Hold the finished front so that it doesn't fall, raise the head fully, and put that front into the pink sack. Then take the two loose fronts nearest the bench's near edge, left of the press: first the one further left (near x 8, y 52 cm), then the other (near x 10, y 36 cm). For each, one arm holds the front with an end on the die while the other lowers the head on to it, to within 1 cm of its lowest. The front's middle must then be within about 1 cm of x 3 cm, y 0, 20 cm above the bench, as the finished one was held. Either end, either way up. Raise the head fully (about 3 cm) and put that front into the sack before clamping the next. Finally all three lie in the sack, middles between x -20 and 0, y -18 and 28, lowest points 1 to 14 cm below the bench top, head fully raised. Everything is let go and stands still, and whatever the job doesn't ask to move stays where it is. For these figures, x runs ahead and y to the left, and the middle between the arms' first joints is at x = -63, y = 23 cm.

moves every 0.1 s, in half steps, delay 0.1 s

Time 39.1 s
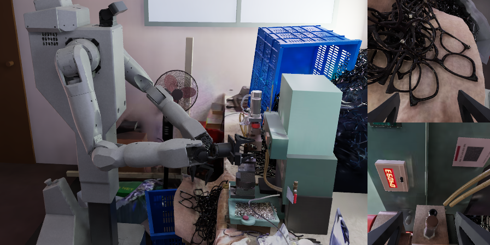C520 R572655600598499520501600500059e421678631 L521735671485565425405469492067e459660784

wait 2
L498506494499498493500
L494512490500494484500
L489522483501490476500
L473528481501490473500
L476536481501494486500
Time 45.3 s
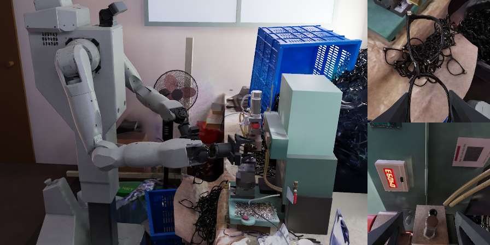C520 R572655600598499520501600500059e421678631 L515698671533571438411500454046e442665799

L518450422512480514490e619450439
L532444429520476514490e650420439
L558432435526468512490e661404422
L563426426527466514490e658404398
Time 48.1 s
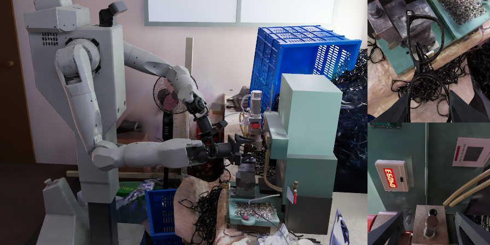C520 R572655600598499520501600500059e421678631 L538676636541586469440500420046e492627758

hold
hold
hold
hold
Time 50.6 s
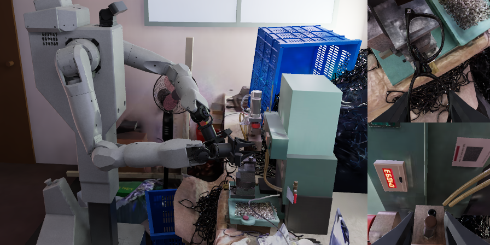C520 R572656600598499520501600500034e421678631 L543684632542585469440500420046e494623753

hold
hold
hold
R500514500500500503466
R500528500500500503466
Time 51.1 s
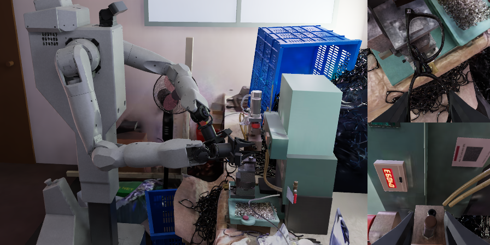C520 R572656600598499520501600500027e421678631 L543684632542585468440500420046e494623753

R499546498500500506481
R497566500498500510488
R497584500498500513488
R497598503498500513488
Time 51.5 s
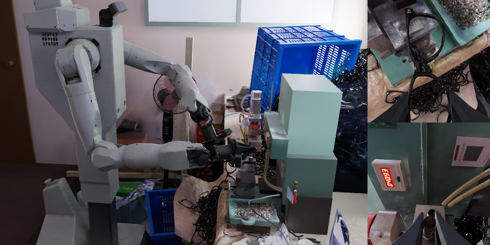C520 R572658601598496521504600501013e420678630 L543684632542585468440500420046e494623753

R497596500496502514490
R497586500497502515490
R497578500496502517490
R497574500495502519490
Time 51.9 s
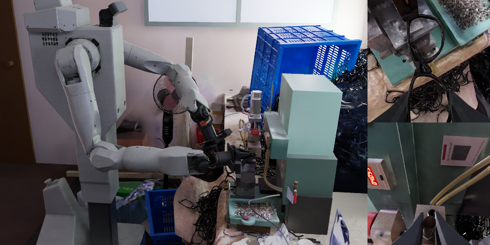C520 R572663601597493521507600501013e419678630 L543684632542585469440500420046e494623753

R497574500495502519490
R497574500495502522490
R497574500495502522490
R497574500495502522490
R497574500495502522490
R497574500495502522490
R497530500496502517490
R497486500498502513490
R499462498498502507490
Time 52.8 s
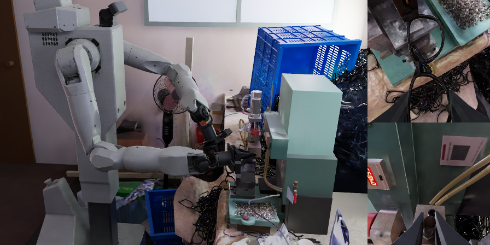C520 R572663601598496521503600501013e420678630 L543684632542585469440500420046e494623753

R500436503500500497490
R501420502501500492490
R500408503503498485490
R500396503503498479490
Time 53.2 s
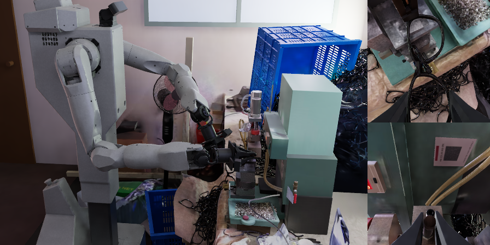C520 R572663600598505519495600500013e420678632 L543684632542585469440500420046e494623753

R500380503503496476490
R500366503504496473490
R500352503504496468490
R497338503504496465490
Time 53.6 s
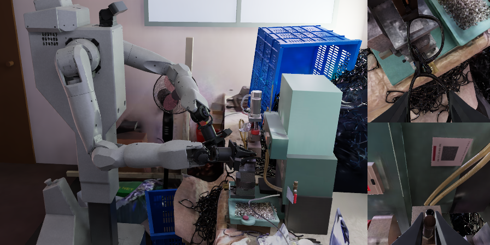C520 R572663600598509518491600500013e421678632 L543684632542585469440500420046e494623753

R497326503504496465490
R497322503504496465490
R495324504503496463490
R497330503505496462490
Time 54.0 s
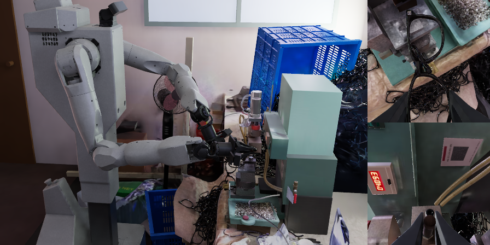C520 R572657600598510518490600500013e422678633 L543684632542585469440500420046e494623753

R497336503504496465490
R497340503506494464490
R497340503505494462490
R495342504503496461490
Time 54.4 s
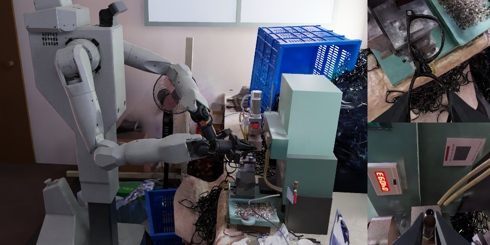C520 R572656600598511518488599501013e423678633 L543684632542585469440500420046e494623753

R495342504505496459490
R497340503505496459490
R497342503505496459490
R495342504503496461490
R495340504503496461490
R498374504503496463523 L486496512497502497490
R500408503503494466523 L470492523498504494490
R500438503502496472536 L460492536496504493490
R500484503501496483518 L465496545496502493490
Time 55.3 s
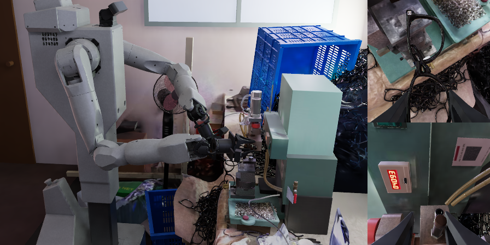C520 R572653601598504519495600500039e423678632 L539682633543583466439500421046e494623757

R497512500501498492516 L465506564496502495490
R496538498500500503509 L462520579496502495490
R483536496500500506506 L465536598e463540602
R472526495 L470544607497500497490e452546608
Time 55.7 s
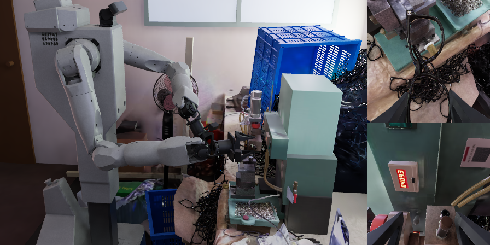C520 R572653600598498520502600501059e421678631 L531682644547580462437501423046e492624771

R448514489 L465554608
R432500484 L467554609499500498490
R419498482 L477548600e442532596
R415504483 L483548595497498497490e436538588
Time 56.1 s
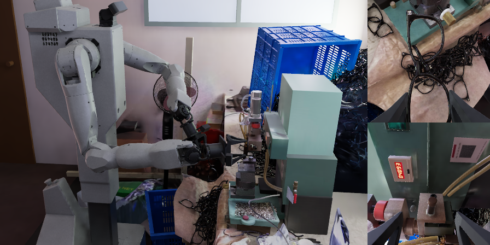C520 R562655598598499520501600501059e412681631 L525691663548578461436501423046e483631790

R422506485 L487564590
R430504486 L481582589501496504490
R447500490e443504482 L495574575e446530551
R458498494e451502479 L507564564499496498490e445534541
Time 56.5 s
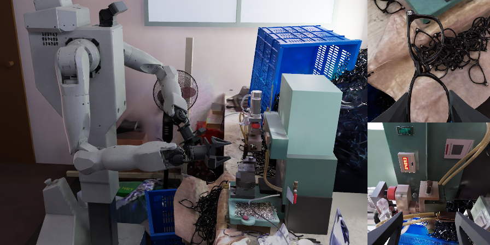C520 R547656595598499520501600501059e400683631 L522702678549577460436500423046e473635803

R471500493 L502572548
R482498494 L487584534501496502490
R492496499 L487570506
R497496500 L489552483500496500490e475546474
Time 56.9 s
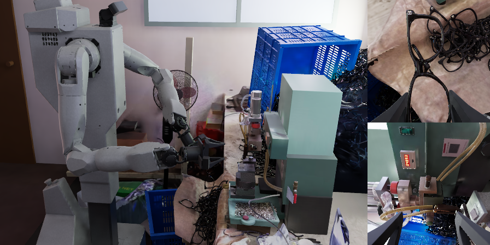C520 R542656594598500521500600500059e394683628 L522715687551577461438501421046e466641807

R500496500e491498484 L481532459498496501490e476552460
R500496500e490498482 L469526448500496503490
R497498497 L459528443502496506490
R499496496 L465524440501494504490
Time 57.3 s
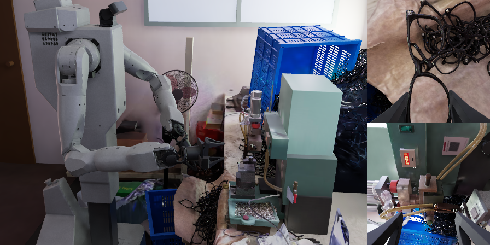C520 R542656594598500521500600500059e393683627 L520721680553576462441501419046e463649800

L468528441501494504490
L468534443501492504490e474550441
L471538446501492504490e468554441
L466546450501492504490
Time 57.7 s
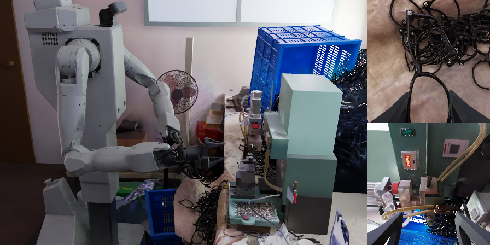C520 R542656594598500521500600500059e393683626 L515725669553578466446500416046e461656789

Re493498488 L467552457503494503490
Re493498488 L476548462501494502490
L484540469
L488538476501498502490e472528466
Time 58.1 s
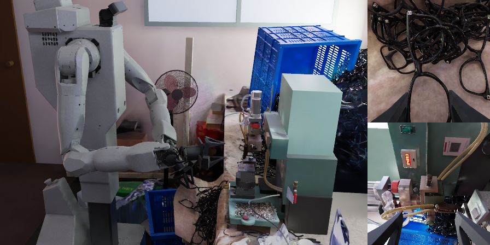C520 R542656594598500521500600500059e392683625 L511735661553579469449500414046e457663780

L490530485e470526473
L485530489500498503490
L486520493
L497506497
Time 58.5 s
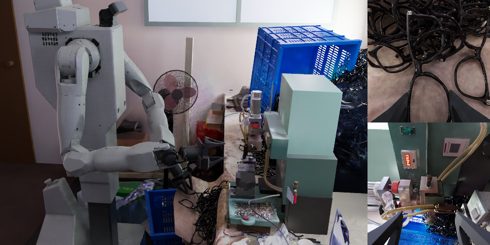C520 R542656594598500521500600500059e392683625 L509740658553580470450500413046e453667775

hold
hold
hold
L500502500500500500515
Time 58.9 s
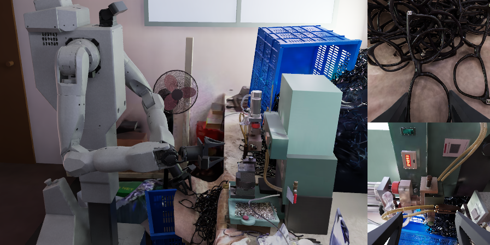C520 R542656594598500521500600500059e392683625 L509740658553580470450500413046e452668775

L500504500500500500515
L500500500500500500520
L500496500500500500510
L497472500500500500506e485508504
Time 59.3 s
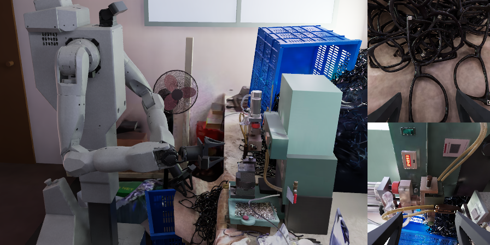C520 R542656594598500521500600500059e392683625 L509741658553580470450500413063e452668775

L494452502e481508511
L483432504499502498500
L473426512499504498500
L470424520498506494500
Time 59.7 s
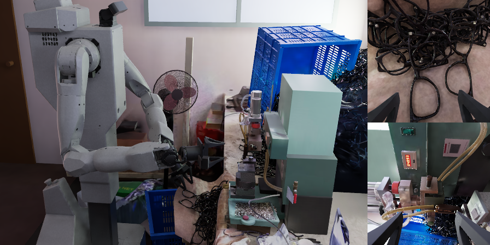C520 R542656594598500521500600500059e392683625 L507729657554579469450500414068e450668777

L470424523495508491500e465506545
L476444521496506493500e457514536
L474470519499504498500
L469492510
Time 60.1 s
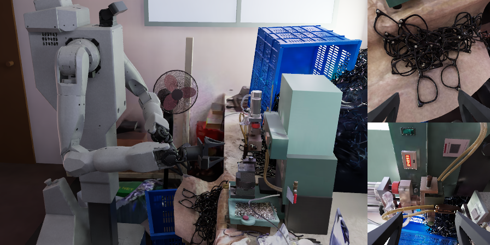C520 R542656594598500521500600500059e392683625 L504714659557574464446501416068e446669783

L486490512500502500500e472510510
L495492510e474512506
L490504506
L486510502
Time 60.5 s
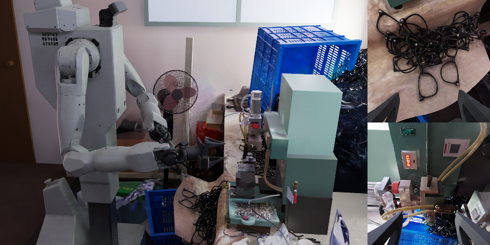C520 R542656594598500521500600500059e392683625 L503712661558573464446501416068e443670785

L494504502
L497502503
L497502503
L497502503
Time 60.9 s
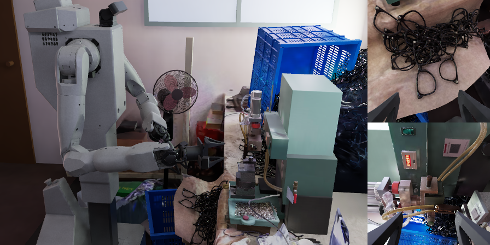C520 R542656594598500521500600500059e392683625 L501713661557574464445501416068e442670785

hold
hold
hold
hold
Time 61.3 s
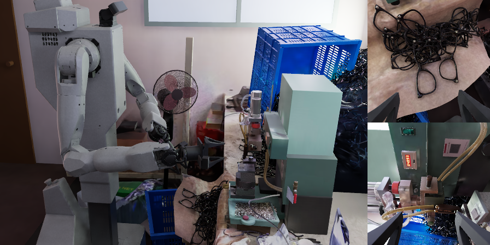C520 R542656594598500521500600500059e392683625 L501713661556574464445501416068e442670785

hold
hold
hold
hold
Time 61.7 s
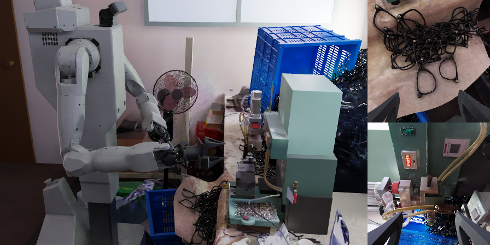C520 R542656594598500521500600500059e392683625 L501713661556574464445501416068e442670785

done
